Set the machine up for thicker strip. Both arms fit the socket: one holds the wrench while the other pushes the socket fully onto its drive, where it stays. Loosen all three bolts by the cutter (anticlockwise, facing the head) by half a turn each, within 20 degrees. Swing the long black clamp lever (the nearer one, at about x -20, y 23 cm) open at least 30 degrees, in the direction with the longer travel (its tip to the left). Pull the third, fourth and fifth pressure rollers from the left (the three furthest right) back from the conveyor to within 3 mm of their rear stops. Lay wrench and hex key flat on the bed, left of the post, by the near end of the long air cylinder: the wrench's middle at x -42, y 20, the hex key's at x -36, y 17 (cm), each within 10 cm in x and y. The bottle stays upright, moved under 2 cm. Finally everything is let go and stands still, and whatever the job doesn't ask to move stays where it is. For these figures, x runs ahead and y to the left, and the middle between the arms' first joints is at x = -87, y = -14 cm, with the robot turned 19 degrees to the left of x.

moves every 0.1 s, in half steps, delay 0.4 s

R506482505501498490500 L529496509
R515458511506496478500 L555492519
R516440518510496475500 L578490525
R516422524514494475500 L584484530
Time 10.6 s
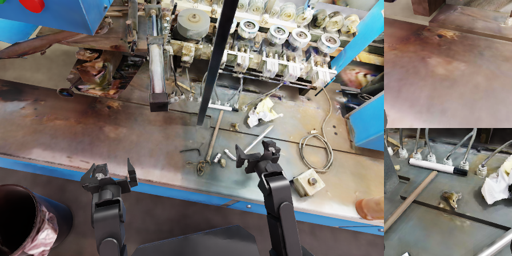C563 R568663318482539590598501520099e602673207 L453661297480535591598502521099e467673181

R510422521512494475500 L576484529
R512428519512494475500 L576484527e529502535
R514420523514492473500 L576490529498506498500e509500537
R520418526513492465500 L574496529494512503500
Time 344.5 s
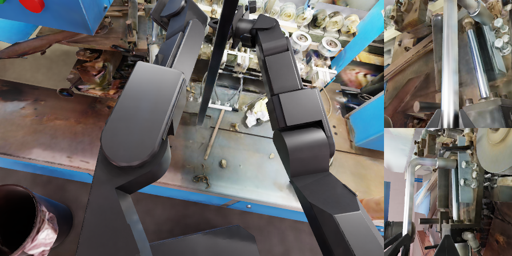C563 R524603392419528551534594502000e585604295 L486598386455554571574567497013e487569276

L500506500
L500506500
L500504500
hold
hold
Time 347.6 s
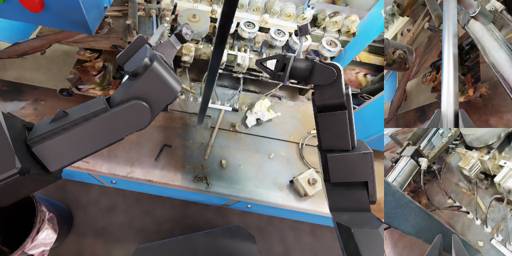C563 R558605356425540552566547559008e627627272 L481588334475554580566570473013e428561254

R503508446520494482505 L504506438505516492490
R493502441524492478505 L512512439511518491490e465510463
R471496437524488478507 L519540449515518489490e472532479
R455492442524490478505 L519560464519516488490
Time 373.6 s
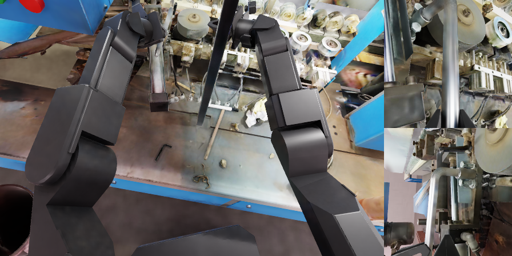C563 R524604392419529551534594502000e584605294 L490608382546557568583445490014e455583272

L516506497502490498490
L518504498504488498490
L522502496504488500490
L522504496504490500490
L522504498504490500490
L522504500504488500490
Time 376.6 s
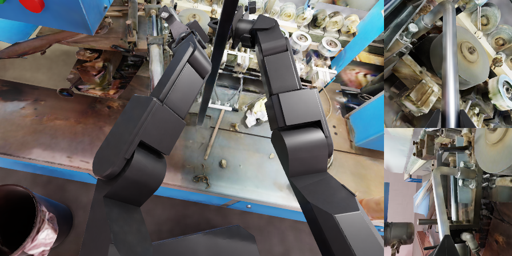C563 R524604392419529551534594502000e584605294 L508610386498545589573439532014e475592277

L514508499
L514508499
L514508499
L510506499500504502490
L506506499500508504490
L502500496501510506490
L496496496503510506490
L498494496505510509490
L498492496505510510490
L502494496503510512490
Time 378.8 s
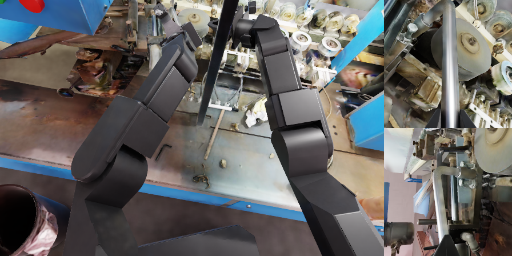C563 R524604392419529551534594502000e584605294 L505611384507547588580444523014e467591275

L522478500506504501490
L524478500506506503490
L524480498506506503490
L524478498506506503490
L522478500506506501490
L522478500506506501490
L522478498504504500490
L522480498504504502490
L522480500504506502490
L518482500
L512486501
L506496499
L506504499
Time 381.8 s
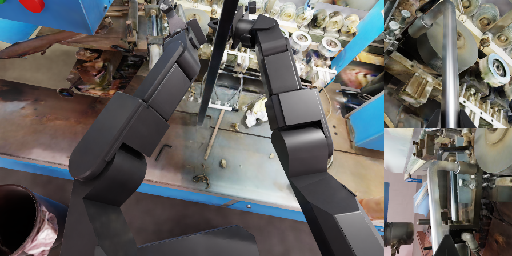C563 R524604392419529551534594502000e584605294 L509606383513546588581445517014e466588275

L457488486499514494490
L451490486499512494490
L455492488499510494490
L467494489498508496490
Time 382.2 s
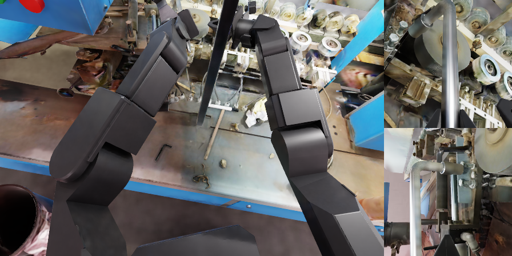C563 R524604392419529551534594502000e584605294 L504601382521547586581443511014e460586274

L477498490499508494490
L483498488499508494490
L477502488499508494490
L479502492498504496490
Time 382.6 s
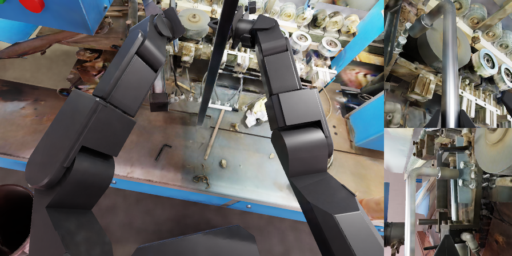C563 R524604392419529551534594502000e584605294 L498600380530548583581441505014e452586272

L477508492499502494490
L481510490499506494490
L477512488497508494490
L475510492497502494490
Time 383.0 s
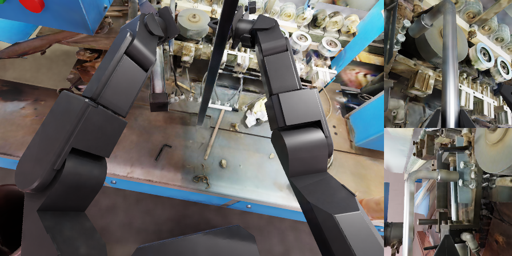C563 R524604392419529551534594502000e584605294 L496599379535548581580440500014e449586270

L480508496499498494490
L488506497
L492506495
L492504495
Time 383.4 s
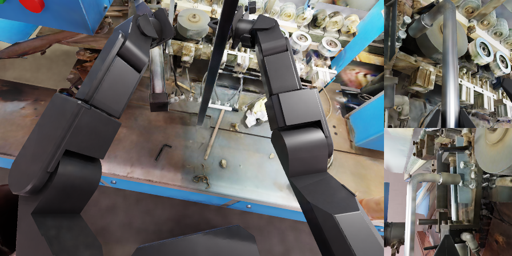C563 R524604392419529551534594502000e584605294 L494600378539548579580439497014e447586269

L492504495
L490504497
L492502499
hold
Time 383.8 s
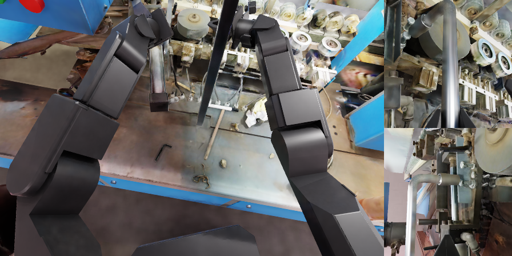C563 R524604392419529551534594502000e584605294 L493600378539548579579439498014e446586269

hold
hold
hold
hold
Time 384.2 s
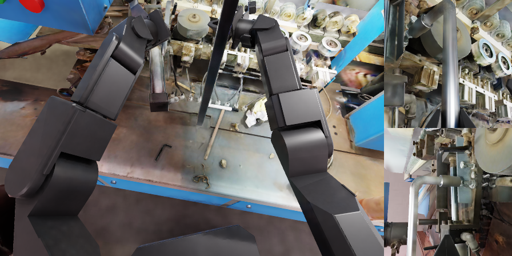C563 R524604392419529551534594502000e584605294 L492601377539547579578438498014e445587269

hold
L500502500
L498504500498500502490
L496504500
L496504502
L492504501
L490506501
L488506501
L488508503
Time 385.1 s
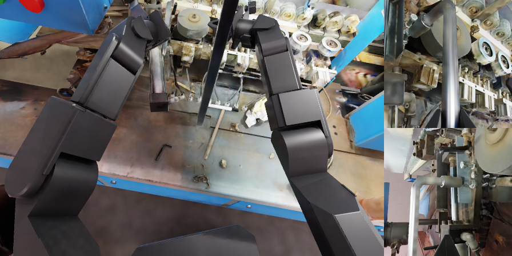C563 R524604392419529551534594502000e584605294 L492601377540548578578437498014e445587269

L490508503
L492508503
L492508503
L492508503
L490508503
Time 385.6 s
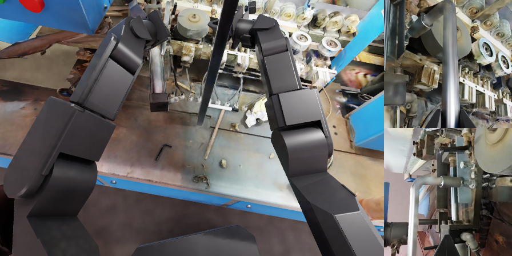C563 R524604392419529551534594502000e584605294 L492601377540547578578437498014e445587268

L494508501
L496506502
L496504502
hold
hold
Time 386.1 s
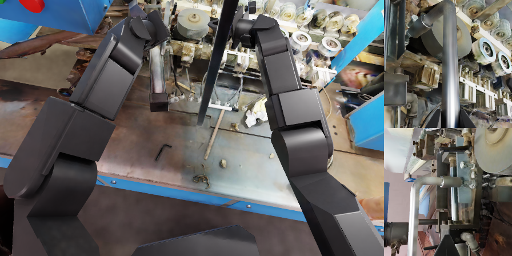C563 R524604392419529551534594502000e584605294 L492601377540548578578437498014e445587268

hold
hold
hold
L500502500
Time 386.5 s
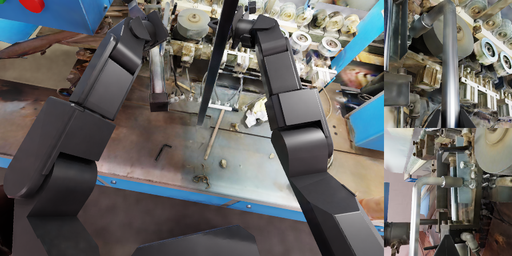C563 R524604392419529551534594502000e584605294 L491602377540548578578438498014e445588268

L498504500
L498504500
L498506500
L496508500
L496508500
L496508500
L498508500
L498506500
L498506500
L498506500
hold
L500496500
L500496500
hold
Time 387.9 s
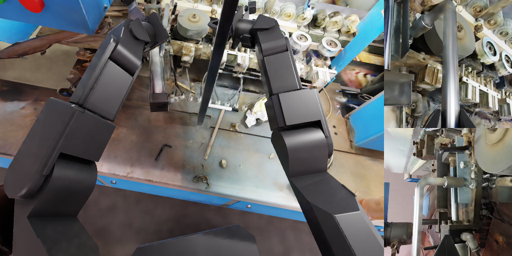C563 R524604392419529551534594502000e584605294 L491603377540548578578438499014e445588268

hold
hold
hold
L498496502
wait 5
L502498500
L504500500502496500490
L510502501502492500490
L520504500502490498490
L532508497500488496490
L539512495500486496490
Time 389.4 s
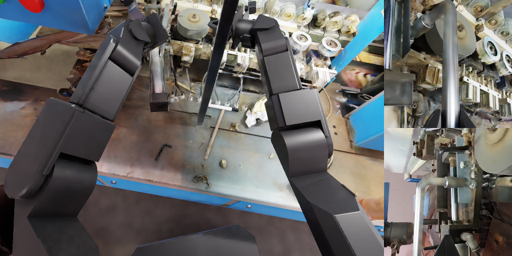C563 R524604392419529551534594502000e584605294 L490603378539548578578438499014e445588268

L535512495500492496490
L537512495500492496490
L540510498501488494490
L547510496501490494490
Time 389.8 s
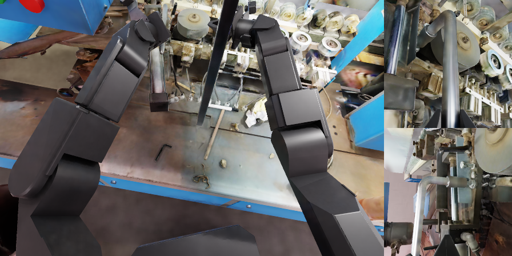C563 R524604392419529551534594502000e584605294 L490602379530546583578437507014e446589269

L542510498501488492490
L544510500501486490490
L546508502501486490490
L544508504501486490490
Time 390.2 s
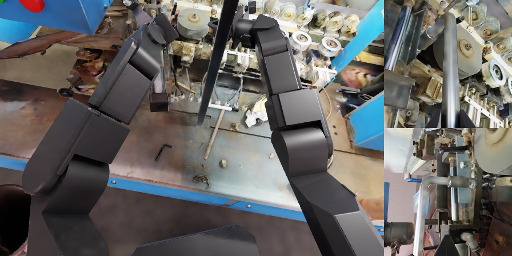C563 R524604392419529551534594502000e584605294 L493603379522545586575436515014e450591270

L544504506501486488490
L542504506501486488490
L541502508501486488490
L543502508501486488490
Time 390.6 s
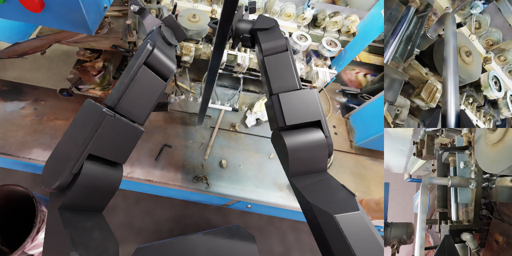C563 R524604392419529551534594502000e584605294 L496603379512544589570433524014e455593272

L539500508501488488490
L535498507501490488490
L533496509501490490490
L531496509501492490490
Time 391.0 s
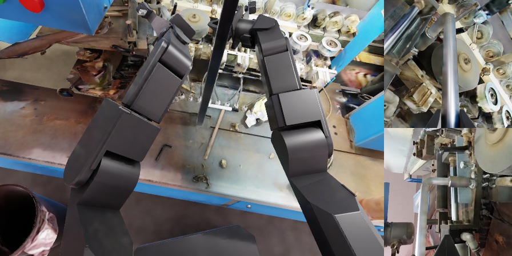C563 R524604392419529551534594502000e584605294 L499603381502543590562429532014e463595274

L500500500500500500490
L500500500500500500490
hold
L508504501
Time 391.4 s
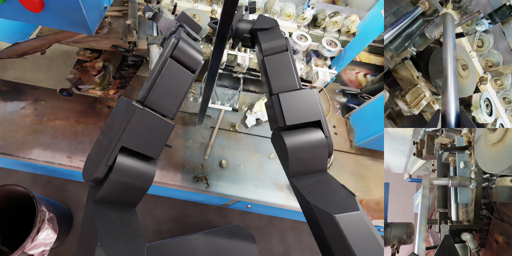C563 R524604392419529551534594502000e584605294 L502602382495542590555425538014e469595276

L508502501
L508502501
L512502501
L516502501500496500490
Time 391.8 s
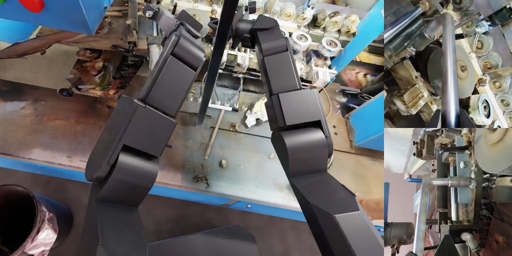C563 R524604392419529551534594502000e584605294 L502602383494543590553425539014e471594276

L518500502
L520500502502494500490
L520502502504492500490
L520502502504494500490
L516506501502496500490
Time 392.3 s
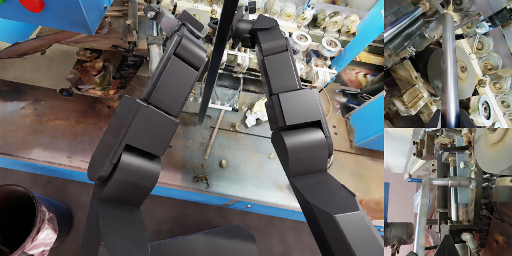C563 R524604392419529551534594502000e584605294 L502602383492543590553425540014e472594276

L514504501
L514502499e502496500
L512500499e498496500
L510498499
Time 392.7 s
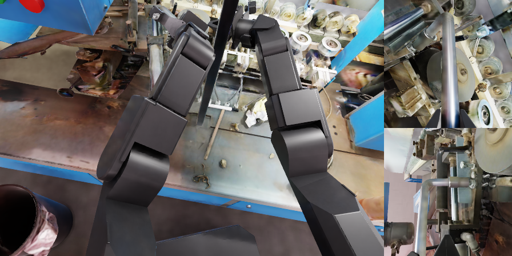C563 R524604392419529551534594502000e584605294 L504602383487542590551425542014e475594276

L508500499
L508500499
L508500499
L508500499
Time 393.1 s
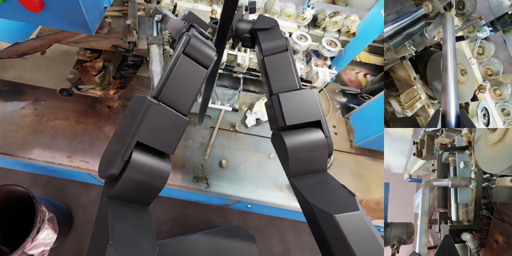C563 R524604392419529551534594502000e584605294 L505602383486542590550424543014e476593277

L506500499502504502490
L504500496502508502490
L502500496502508502490
L503500494504508502490
L505500494504508502490
L503496494504508502490
L504490496502506504490e486490499
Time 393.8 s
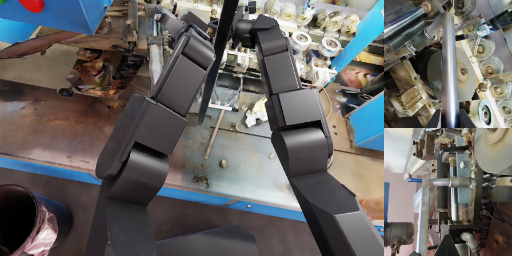C563 R524604392419529551534594502000e584605294 L504602383488542590551425542014e475593276

L508486497502504504490e492484501
L508478499502502504490
L508474499
L508472499504500504490
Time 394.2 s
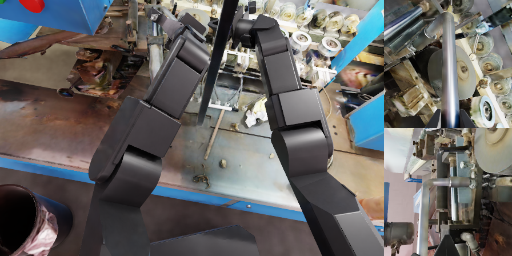C563 R524604392419529551534594502000e584605294 L503603382491541591554426539014e472594276

L510474499
L512472499501502506490
L514468499501502508490
L514474499503500506490
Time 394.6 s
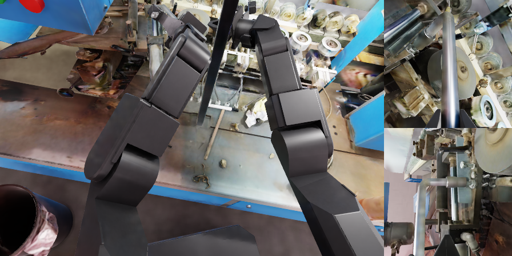C563 R524604392419529551534594502000e584605294 L503601382490541591557427539014e471592276

L514486499
L514500497e506490501
L514500497
L510498499
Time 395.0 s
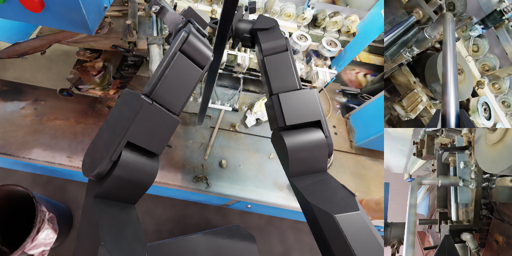C563 R524604392419529551534594502000e584605294 L503597382489540591559429538014e471589276

L502490502
L506496501
L506498499
L508498499
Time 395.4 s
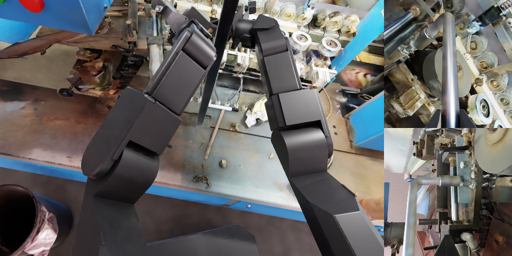C563 R524604392419529551534594502000e584605294 L505598382489540591560430538014e472588276

L508500499
L506498499
L504500498
hold
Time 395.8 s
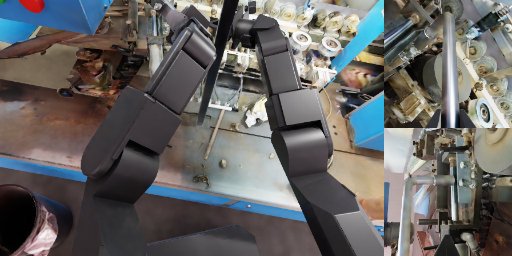C563 R524604392419529551534594502000e584605294 L504597382488539591560430538014e472587277

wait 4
L496500502500510502490
L490502501499520506490
L470498503503522510490
L443500505503516510490
L439502505501514510490
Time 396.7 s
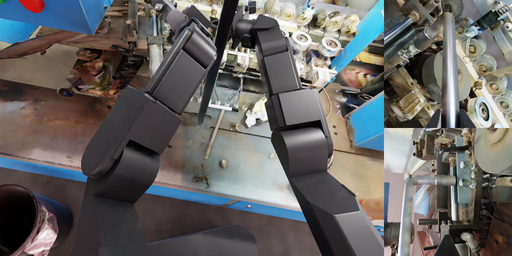C563 R524604392419529551534594502000e584605294 L505597382490540591560430537014e471587276

L453502504501518510490
L463496505503520510490
L459496504503518510490
L451500504503516510490
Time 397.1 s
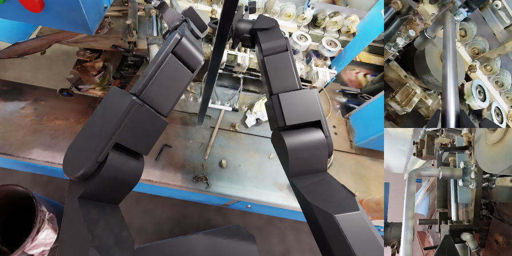C563 R524604392419529551534594502000e584605294 L505598382505540592568432526014e465586275

L447504505501516510490
L447504507501514508490
L447502511501514508490
L446508515499510508490
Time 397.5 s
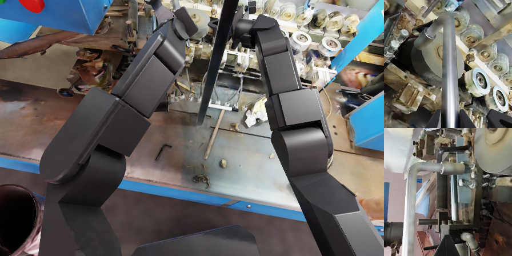C563 R524604392419529551534594502000e584605294 L503598382519540590575435513014e458585273

L438512519497504508490
L440514517497502506490
L442510517499502506490
L444510517499502506490
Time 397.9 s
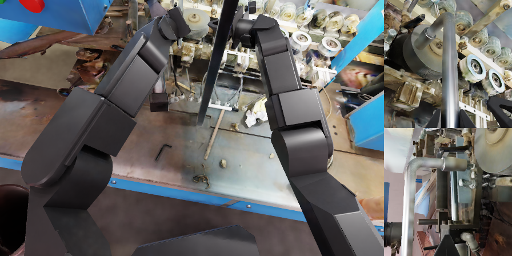C563 R524604392419529551534594502000e584605294 L502598382533540586579439498014e453583272

L442510519497502506490
L451510514
L459508512498492502490
L475506506
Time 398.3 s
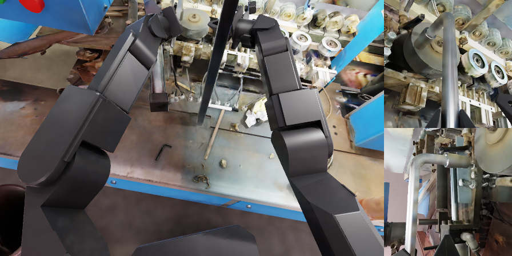C563 R524604392419529551534594502000e584605294 L499599384539541583581441491014e453582272

L482504504
L482504504
L482504504
L486502503
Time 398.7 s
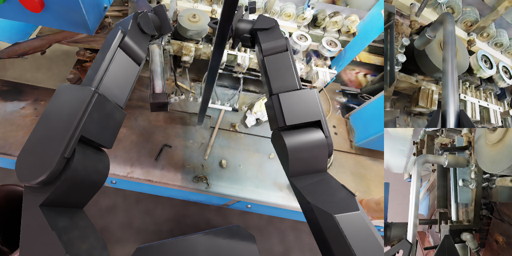C563 R524604392419529551534594502000e584605294 L494600385539543582581442491014e453581272

L488502503
L492500501
L492500501
hold
hold
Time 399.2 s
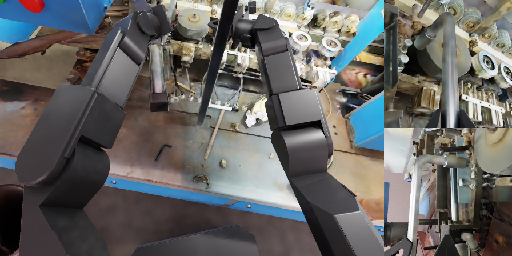C563 R524604392419529551534594502000e584605294 L493600386538543582582443492014e453581272

L494500501
L490504503
L490506501
L492508501
L492508499
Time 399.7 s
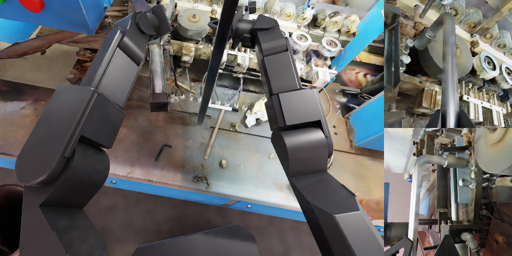C563 R524604392419529551534594502000e584605294 L492600386538543582582443492014e453581272

L492510499
L490512499
L486512499
L484514499
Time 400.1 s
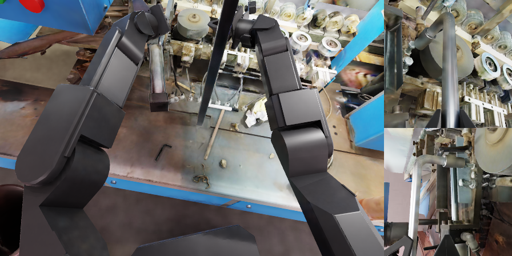C563 R524604392419529551534594502000e584605294 L491601386538542582582443492014e453581272

L482516500
L486516501
L490514501
L494512499
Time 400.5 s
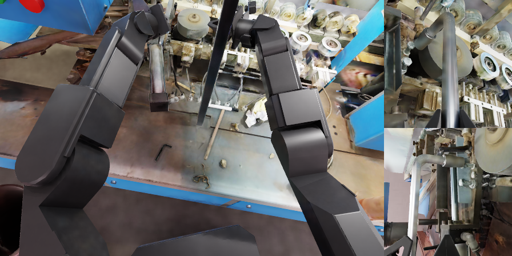C563 R524604392419529551534594502000e584605294 L491600386538542582582443491014e453581272

L496512498
L496512498
L496512498
L496512498
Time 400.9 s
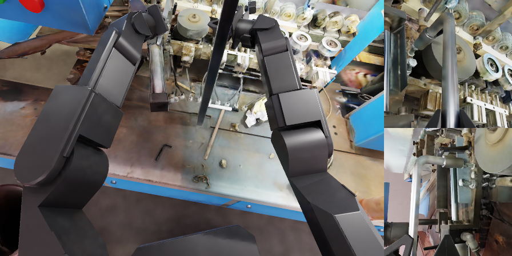C563 R524604392419529551534594502000e584605294 L490601386538542582582443492014e453581272

L496510500
L496510500
L496506500
L498506500
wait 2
L496502500
hold
L496500500
L496500498
L496502498
hold
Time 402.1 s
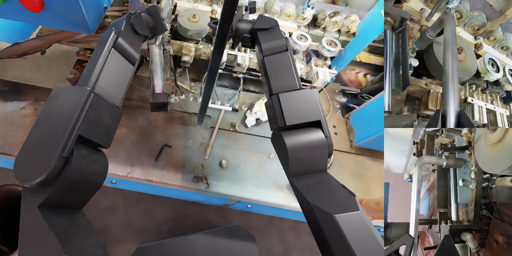C563 R524604392419529551534594502000e584605294 L489601386538542582582443492014e452581272

hold
hold
hold
hold
